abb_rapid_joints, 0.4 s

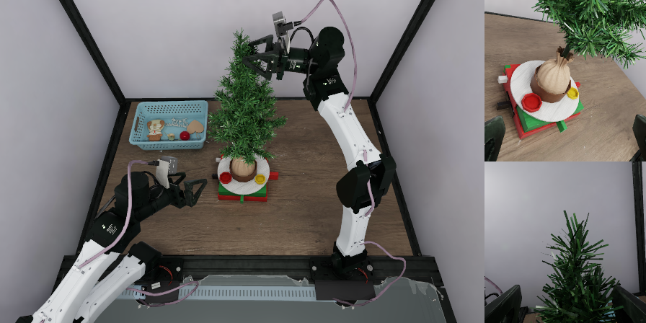R joints 18 111 120 14 -69 33, 404 -11 518, 4 99 14, 98 0 -21, 67. L joints -29 31 40 -30 14 -25, 196 148 267, 67 -65 -36, -48 -75 46, 94. Camera -168 -8 952, 52 2 -85, 0 -100 -2
T_ROB_R: MoveAbsJ [17.8,111.4,120.4,13.8,-68.6,32.8], vmax, fine, tool0;
T_ROB_R: g_MoveTo 67.2;
T_ROB_L: MoveAbsJ [-29.4,31.2,40.0,-30.0,14.2,-24.7], vmax, fine, tool0;
T_ROB_L: g_MoveTo 94.0;

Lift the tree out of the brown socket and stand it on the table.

T_ROB_R: MoveAbsJ [17.8,111.5,120.1,13.4,-66.7,32.7], vmax, fine, tool0;
T_ROB_R: g_MoveTo 65.7;
